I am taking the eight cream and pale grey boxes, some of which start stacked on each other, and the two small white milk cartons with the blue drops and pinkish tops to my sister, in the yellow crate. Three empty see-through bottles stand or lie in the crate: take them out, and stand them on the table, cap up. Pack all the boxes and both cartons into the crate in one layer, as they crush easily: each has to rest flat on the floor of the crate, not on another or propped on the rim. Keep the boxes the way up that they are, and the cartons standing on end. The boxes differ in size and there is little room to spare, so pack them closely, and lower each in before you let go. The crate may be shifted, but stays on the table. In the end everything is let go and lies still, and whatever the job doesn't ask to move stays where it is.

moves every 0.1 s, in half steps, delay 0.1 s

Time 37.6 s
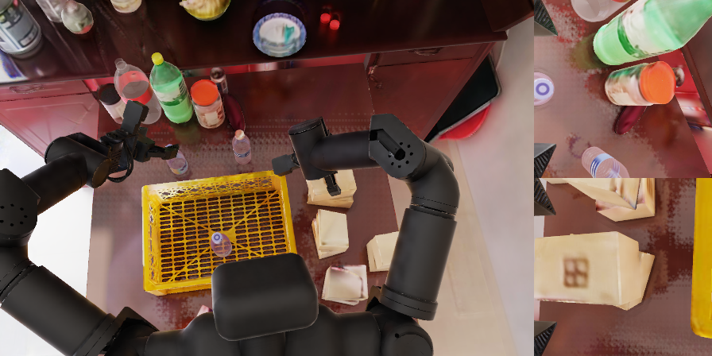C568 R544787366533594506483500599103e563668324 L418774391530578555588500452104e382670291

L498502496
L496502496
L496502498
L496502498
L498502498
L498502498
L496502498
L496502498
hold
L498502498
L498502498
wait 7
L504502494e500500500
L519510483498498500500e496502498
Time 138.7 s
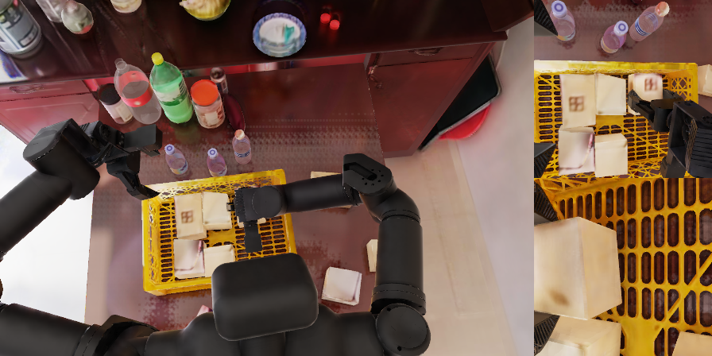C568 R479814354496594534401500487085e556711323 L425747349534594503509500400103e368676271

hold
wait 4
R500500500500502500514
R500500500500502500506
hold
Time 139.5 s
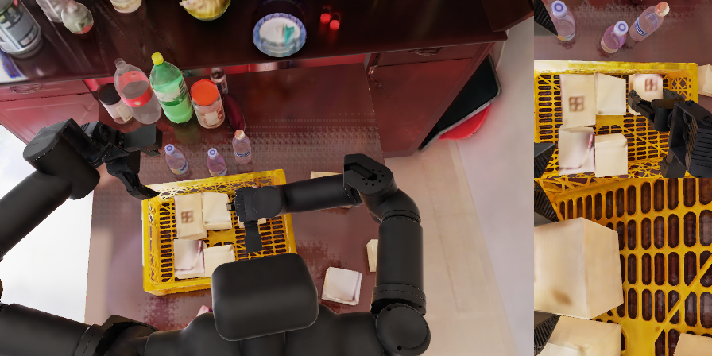C568 R479814354496594534401500488089e557711323 L425747349534594503509500400103e368676271

R500502496
R500502496
hold
R498496494499494516500
R497490488496488530500
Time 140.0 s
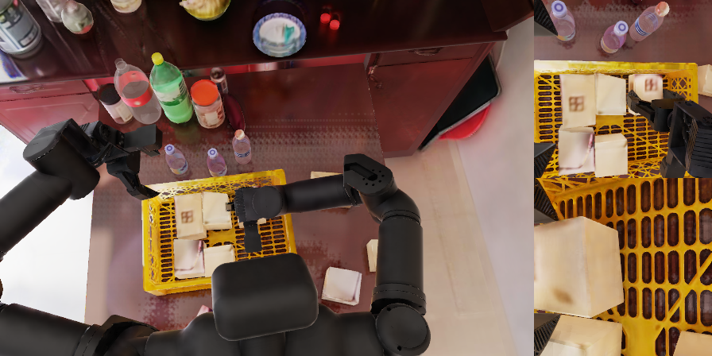C568 R478813353490594534401495486091e560711323 L425747349534594503509500400103e368676271

R501490488494488534500
R497490490496488534500
R488492491496490530500
R479494489495490526500
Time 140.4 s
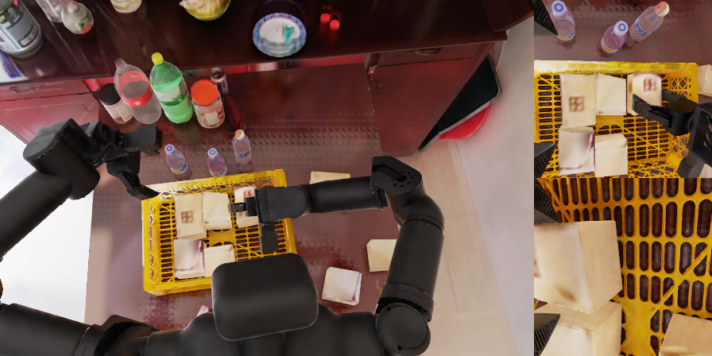C568 R476811351465589529407471478091e571710321 L425747349534594503509500400103e368676271

R468496490497494514500
R468500496
R460500494
R458500492
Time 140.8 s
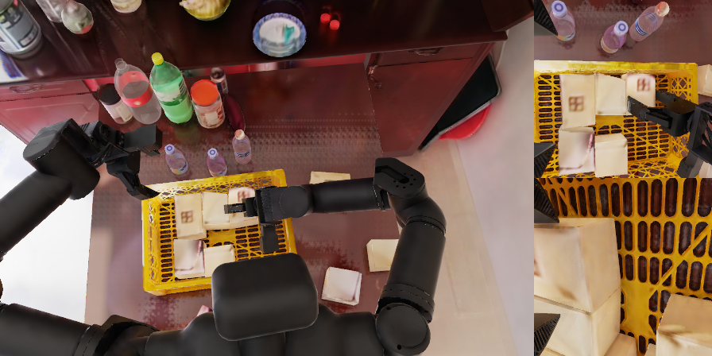C568 R471810350460587528409466476092e571711320 L425747349534594503509500400103e368676271

R454500490
R454498490
R454498490
R454498490
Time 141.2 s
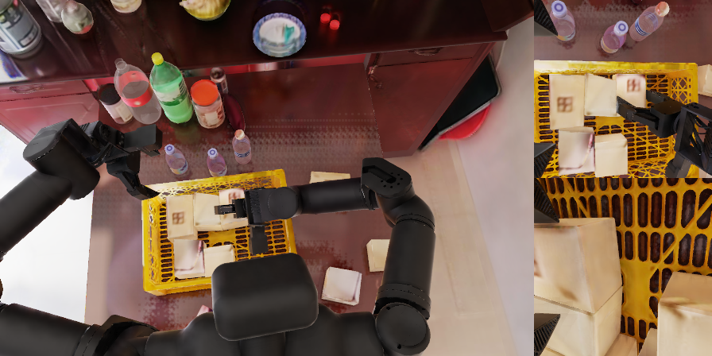C568 R463811349460587528409466476092e564713321 L425747349534594503509500400103e368676271

R454498490
R456498492
R456498492
R454498492
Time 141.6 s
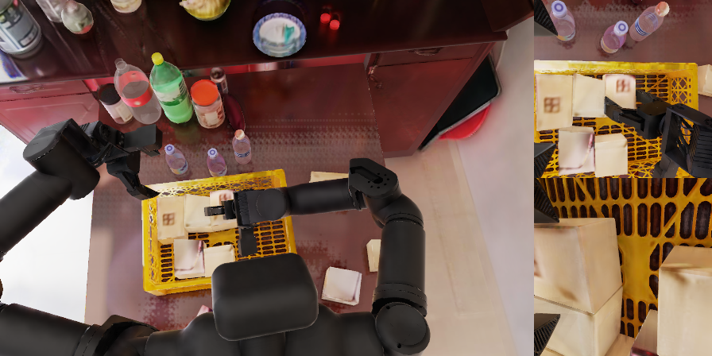C568 R456811348460587527409466476092e558714322 L425747349534594503509500400103e368676271

R468498492
R484498493
R496472496
R502446496
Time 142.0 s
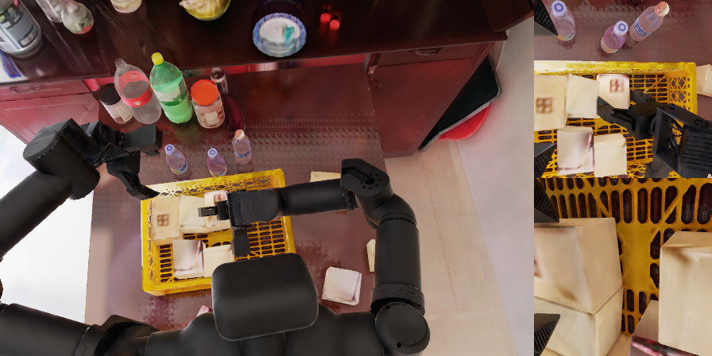C568 R453810347460588527409466476092e556714322 L425747349534594503509500400103e368676271

R500418502
R500404504
R498398504
R498398504
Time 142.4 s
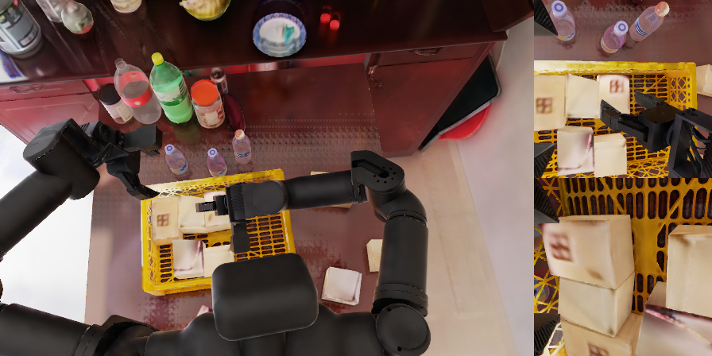C568 R454792347460587527409465476091e560707324 L425747349534594503509500400103e368676271

R498398504
R496398506
R496438506
R498478504
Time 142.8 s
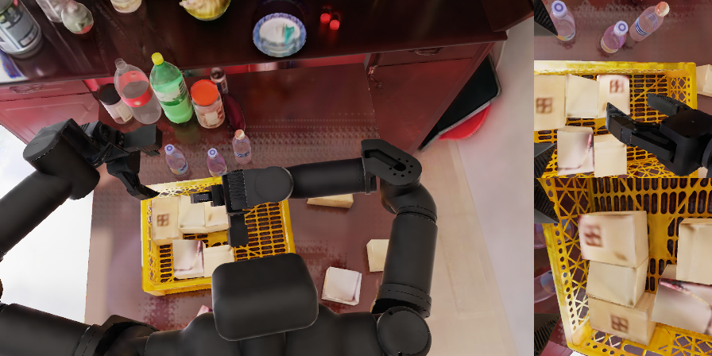C568 R453774348459587527410465476091e563700325 L425747349534594503509500400103e368676271

hold
hold
hold
R512504505498502498500e506498498
R537510518498508496500e520496497
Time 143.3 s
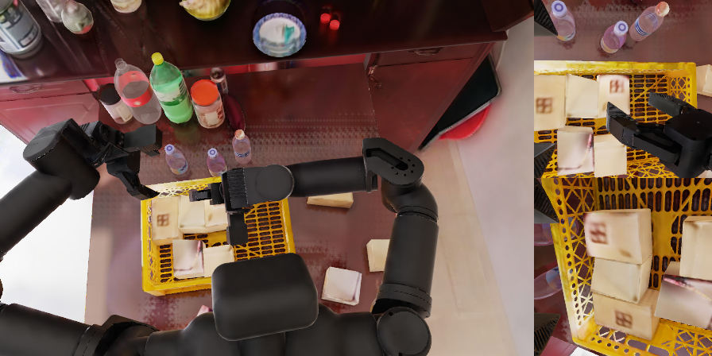C568 R454774348459587527409465476091e565698325 L425747349534594503509500400103e368676271

R572518536496518494500e542492492
R610526548494526492500e563486485
R643530556493534490500e581482476
R671534555491540489500e594480465
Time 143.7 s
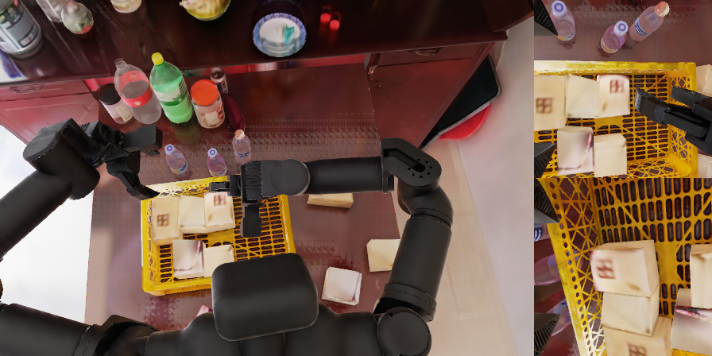C568 R474779356469590529405469494091e576696322 L425747349534594503509500400103e368676271

R696534548489546489500e605478453
R713532533485552489500e609478438
R724530514484558491500e610480424
R725530488482562495500e609480408
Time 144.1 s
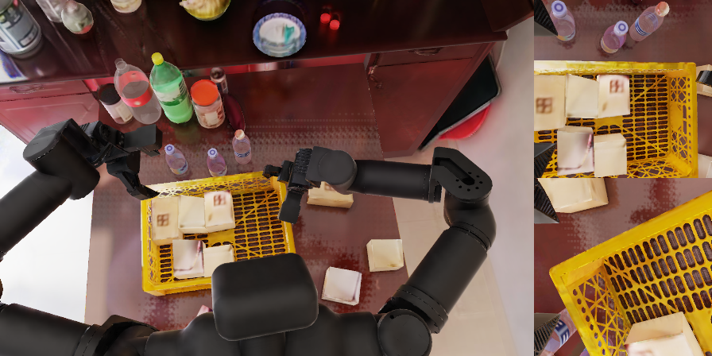C568 R517786363487595528408477532091e597692309 L425747349534594503509500400103e368676271

R718528459480562497500e602484393
R703526441482564501500e590490381
R681526417480564505500e579496372
R653526400480564507500e563502369
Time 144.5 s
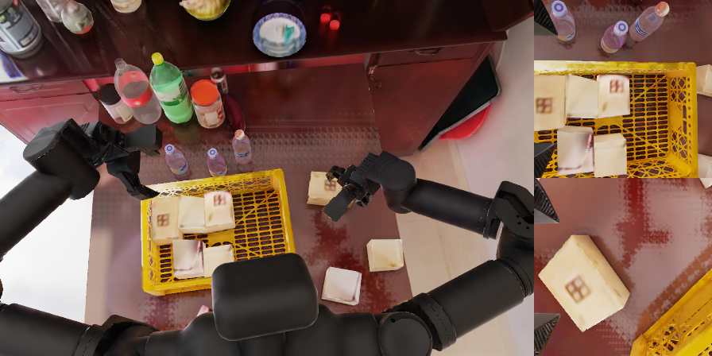C568 R559791351496599517433485573091e616690287 L425747349534594503509500400103e368676271

R624526392480562509500e547508370
R592526387481556513500e533512374
R570526388481552515500e520512379
R543522398483546515500e510520390
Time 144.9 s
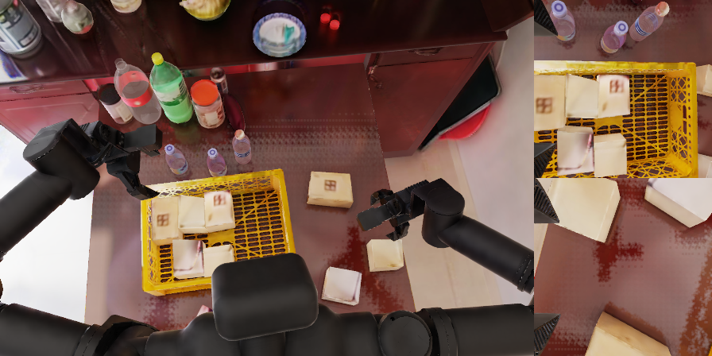C568 R579796331494600506466493594091e624691264 L425747349534594503509500400103e368676271

R520514419489540515500e501520408
R505512434491532514500e496516426
R503510450493522510500e495514448
R499506472496512506500e496508470
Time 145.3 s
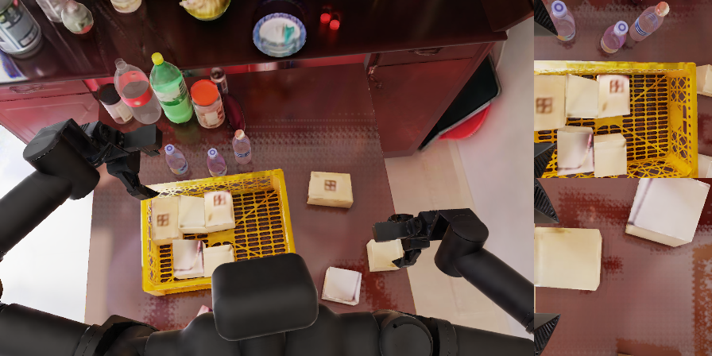C568 R583799315484599500492499600091e625694247 L425747349534594503509500400103e368676271

R501502490498506502500e499504490
R498500498
hold
hold
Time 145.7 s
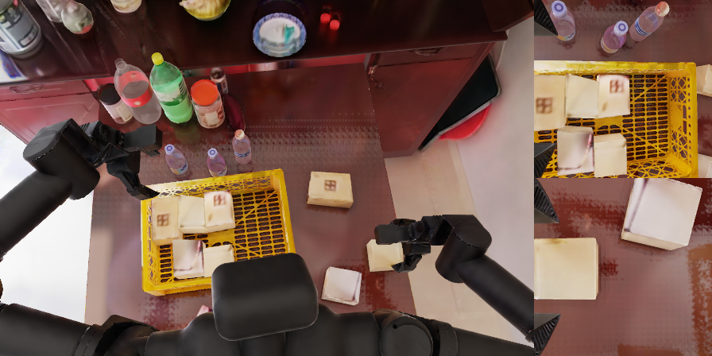C568 R583800313483599499496500600091e624695244 L425747349534594503509500400103e368676271

hold
hold
R502530500500500500511
R504552502500498500511
R506554498498498500509
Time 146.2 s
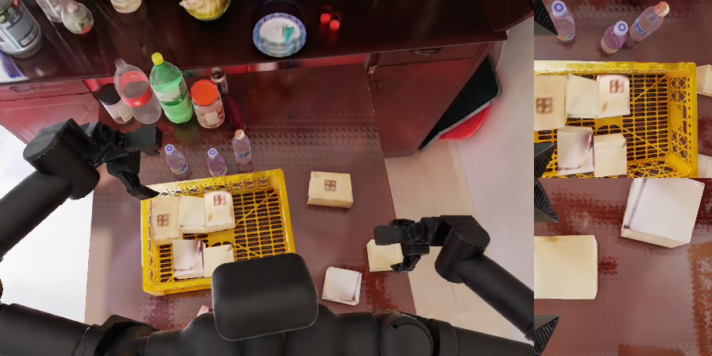C568 R583805313483598500496499600098e624695246 L425747349534594503509500400103e368676271

R504530498
R504524498
R502526502
R502526500
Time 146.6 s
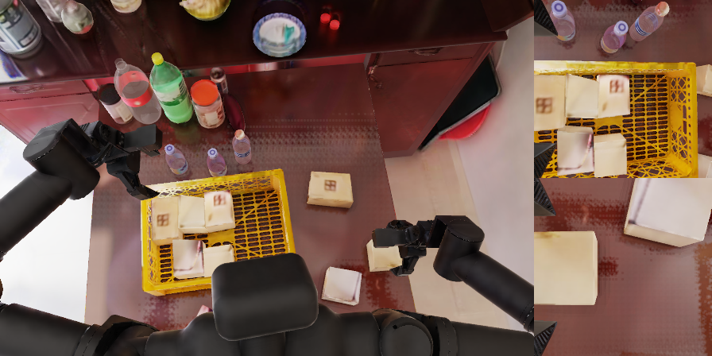C568 R584811313482598500496500600102e625695251 L425747349534594503509500400103e368676271

R502522498
R502518500
R502514500
R500512500
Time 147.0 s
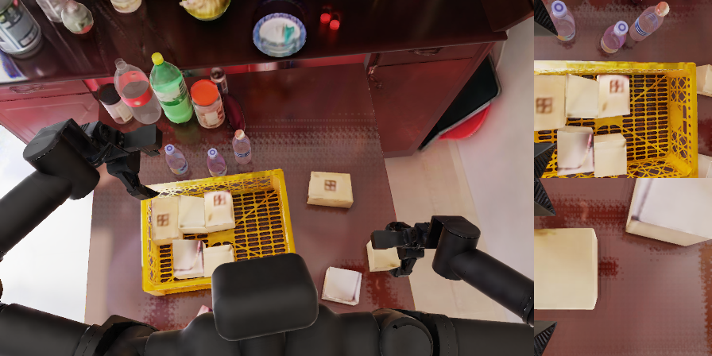C568 R584814313482598499496500600102e625695255 L425747349534594503509500400103e368676271

R500512500
R502512500
R502512500
R502508500
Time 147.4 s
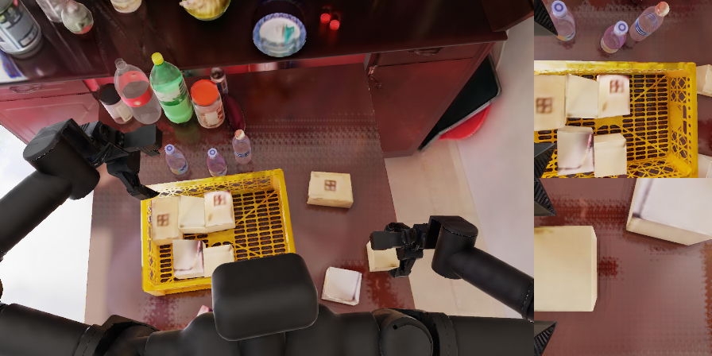C568 R584817313482598500496500600102e625695257 L425747349534594503509500400103e368676271

hold
hold
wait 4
R500500500500500500494
R500500500500500500494
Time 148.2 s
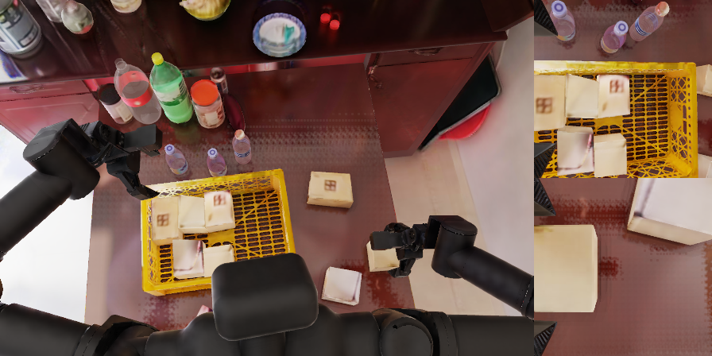C568 R584817313483598499496500600102e625694258 L425747349534594503509500400103e368676271

R500500500500500500487
R500500500500500500487
R500500500500500500487
R500500500500500500487
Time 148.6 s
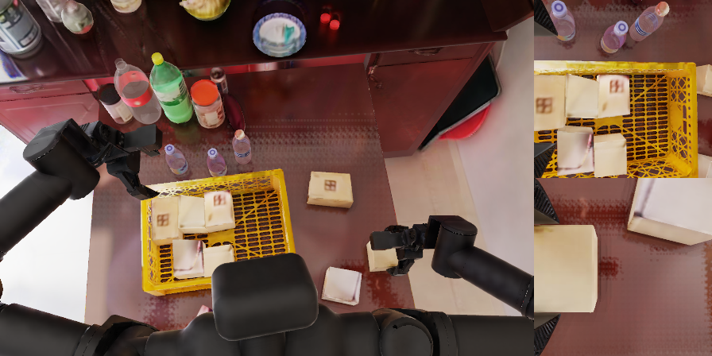C568 R584817313483598499496500600087e625694258 L425747349534594503509500400103e368676271

R500500500500500500487
R500500500500500500487
R500500500500500500494
R500500500500500500494
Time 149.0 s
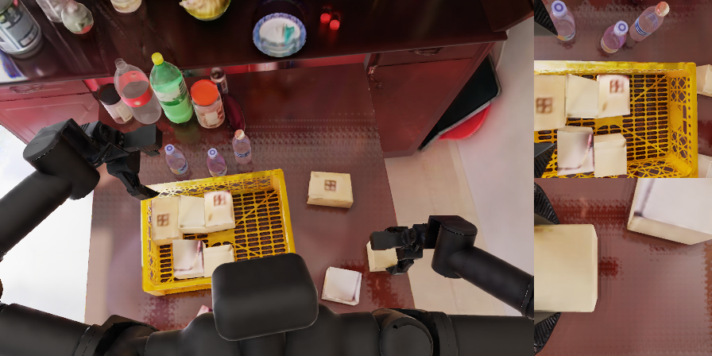C568 R584817313483598499496500600084e625695257 L425747349534594503509500400103e368676271

R500454500500500500494
R500408500500500500504
R495384514
R495382516
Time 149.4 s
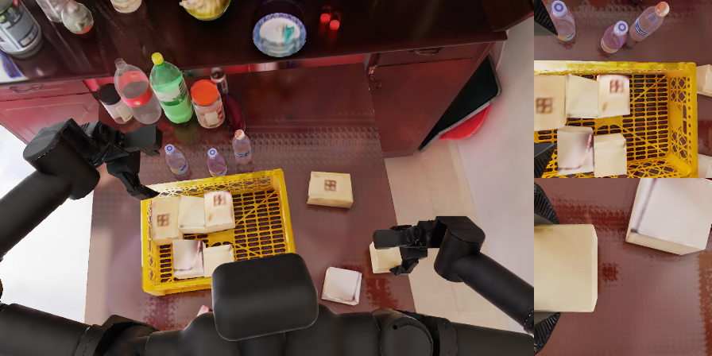C568 R584806311483598497495502600084e624695248 L425747349534594503509500400103e368676271

R481388513
R465394510
R453424510504482500500
R449452509504466500500
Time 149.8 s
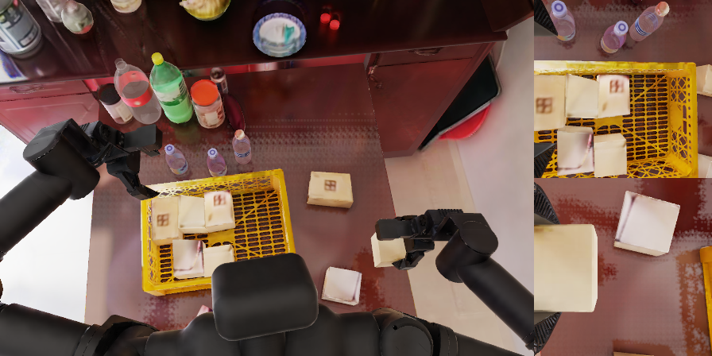C568 R578784312482598497491501600084e624695240 L425747349534594503509500400103e368676271

R442472505502462500500
R434482505502462500500
R428490502502464500500
R426494500502464500500
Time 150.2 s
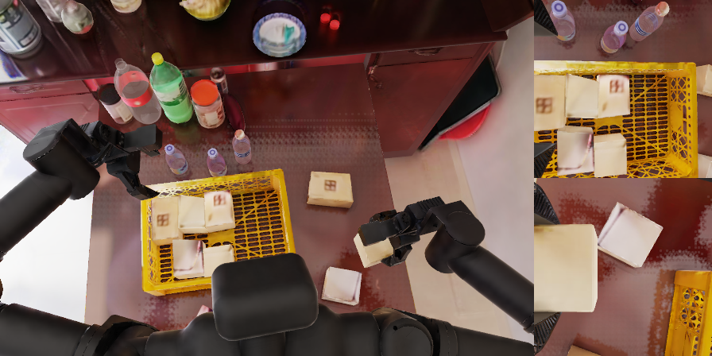C568 R567780312483598494468501595084e625694248 L425747349534594503509500400103e368676271

R450496499502476500500
R450496499502476500500
R436498501500470500500
R448496499500476500500
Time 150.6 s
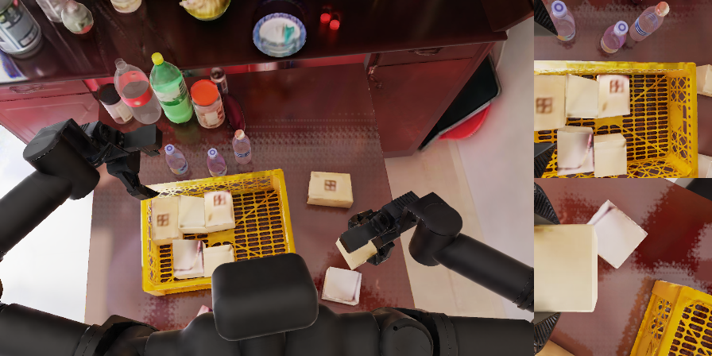C568 R553780312485598490447500585084e624691263 L425747349534594503509500400103e368676271

R450498499502476498500
R436498501502470500500
R448496497500476500500
R450496499500476500500
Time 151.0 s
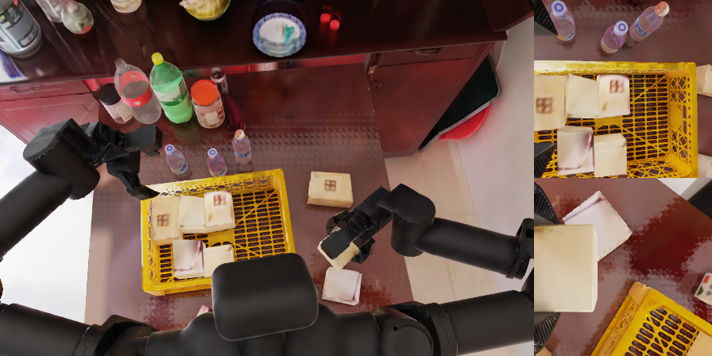C568 R543780311487598488435500576084e621688277 L425747349534594503509500400103e368676271

R436498503502470500500
R450498503502476500500
R452498501500476500500
R438498501500470500500
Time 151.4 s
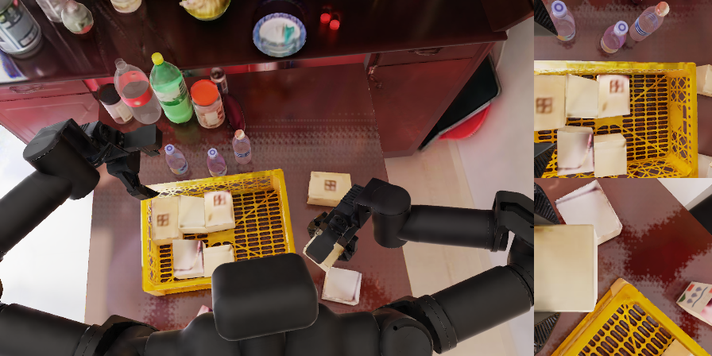C568 R532780311489598485421501562084e613685293 L425747349534594503509500400103e368676271

R448496501502476500500
R448496501502476500500
R436498501502470500500
R448498501502476500500
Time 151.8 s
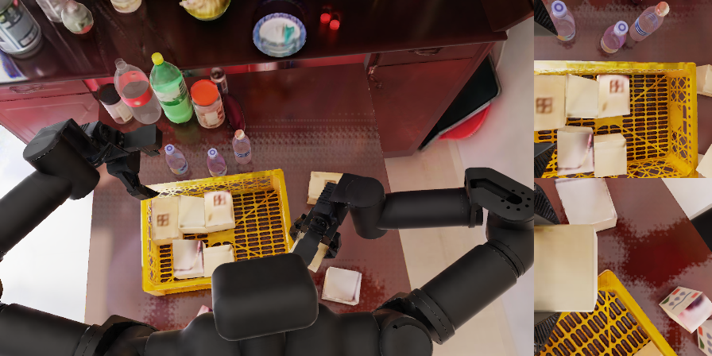C568 R520780310493598484410500544084e603683305 L425747349534594503509500400103e368676271

R448498501500478500500
R436496503500472500500
R448496501502476502500
R448498501502476502500
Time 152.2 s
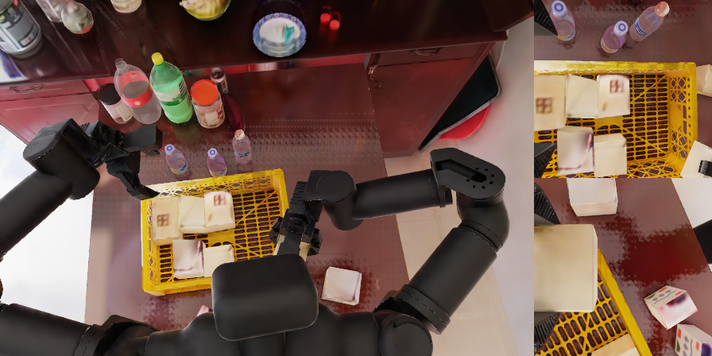C568 R510779310495598483405501530084e592683315 L425747349534594503509500400103e368676271

R436498503500470500500
R448496503502478500500
R452496501502480500500
R448498501500476500500
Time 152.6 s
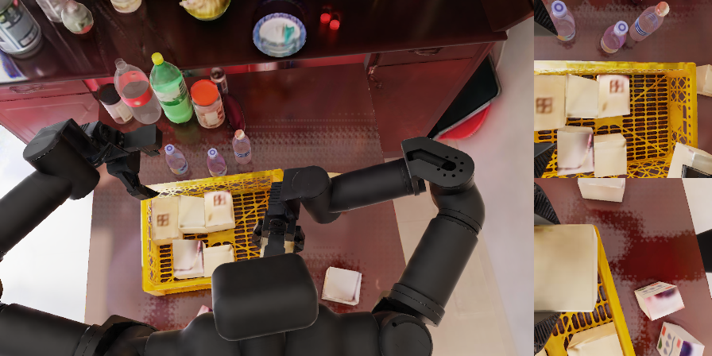C568 R499779310499598482401501512084e579683322 L425747349534594503509500400103e368676271

R446498503500476502500
R470498502502488502500
R476496503502490500500
R472496501500488500500
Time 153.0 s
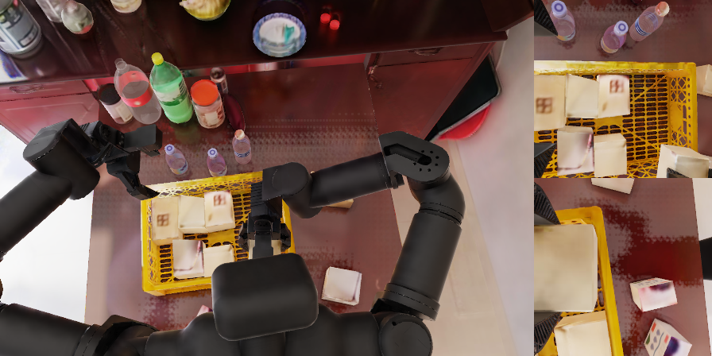C568 R492779310500598482400500500084e571683325 L425747349534594503509500400103e368676271

R470496502500488502500
R478498501502490500500
R482498503502492500500
R484496501500494500500
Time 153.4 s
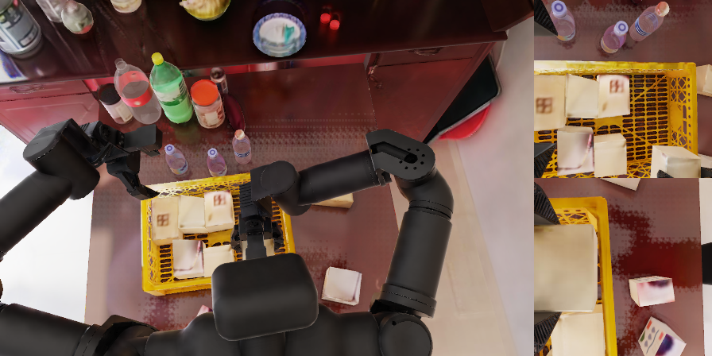C568 R487779309502598482400500492084e565684326 L425747349534594503509500400103e368676271

R486496503500496500500
R486498501500496502500
R488498501502494502500
R488498501
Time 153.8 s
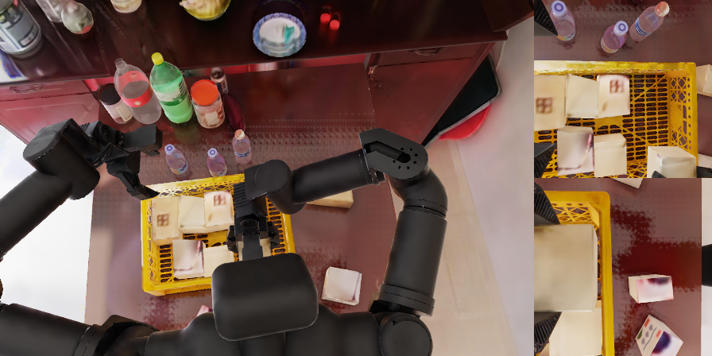C568 R485779310502598482401500488084e563684327 L425747349534594503509500400103e368676271

R490496501
R494496504
R496496502
R498496502
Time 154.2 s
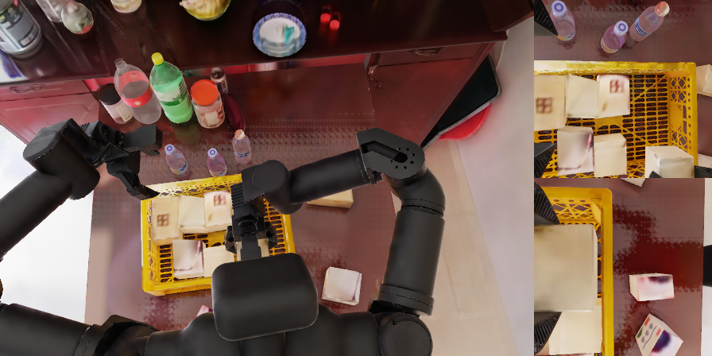C568 R484779310502599483401500488084e562685327 L425747349534594503509500400103e368676271

R498496502
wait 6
R500530498
R500560496500498500500
R505578490
R502550492
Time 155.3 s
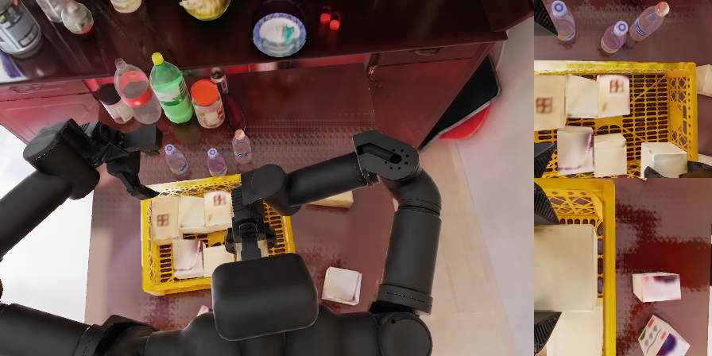C568 R483788310501599484401499487084e560688327 L425747349534594503509500400103e368676271

R504550492
R500564496
R505574490
R502552492e494544496
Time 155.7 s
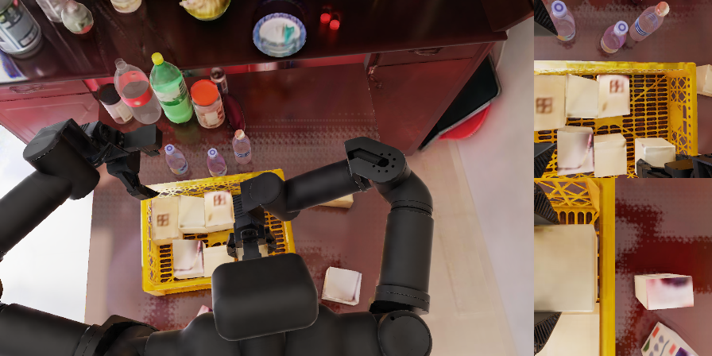C568 R483798310502599484401499487084e558694327 L425747349534594503509500400103e368676271

R502542494e498542494
R498538494
R500536496
R502532494
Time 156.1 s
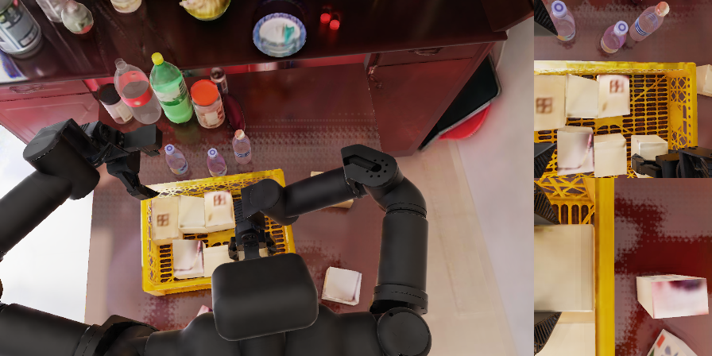C568 R483806309502599483401500487084e557701326 L425747349534594503509500400103e368676271

R502526496
R500522496
R500518498e502526492
R502516498e506528492
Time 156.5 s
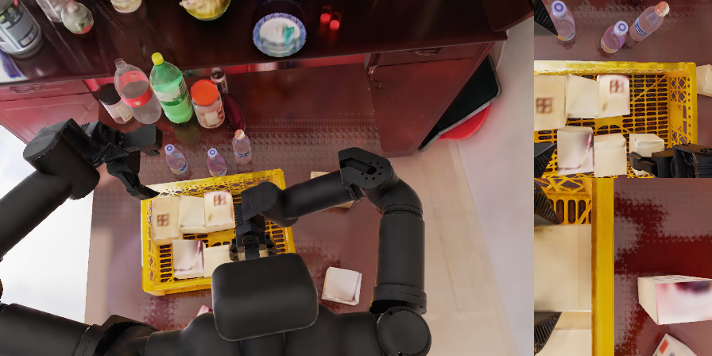C568 R484811309502599484401500487084e556704326 L425747349534594503509500400103e368676271

R500514494
R500512498
R500512500
R500510498
